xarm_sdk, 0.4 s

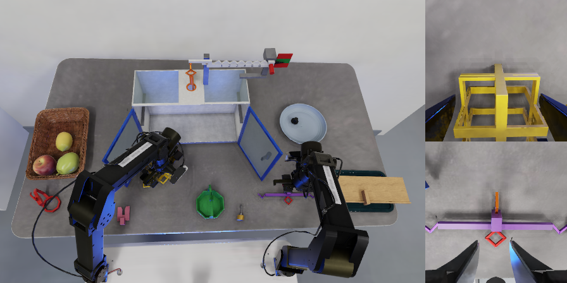R 243 -350 88, -2 0 -100, -1 -100 0, 31. L 331 109 37, 0 2 -100, -78 63 1, 85. Camera 7 -18 1002, 42 -6 -91, -3 -100 5
right.set_servo_cartesian([243.1, -349.9, 87.9, -180.0, 1.1, -0.6])
right.set_gripper_position(309)
left.set_servo_cartesian([331.0, 108.9, 36.7, 179.2, 0.7, -128.8])
left.set_gripper_position(846)

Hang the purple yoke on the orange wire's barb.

right.set_servo_cartesian([243.3, -350.0, 88.0, -179.9, 1.0, -0.6])
right.set_gripper_position(318)
left.set_servo_cartesian([328.3, 108.4, 36.0, 178.7, 0.1, -128.9])
left.set_gripper_position(850)
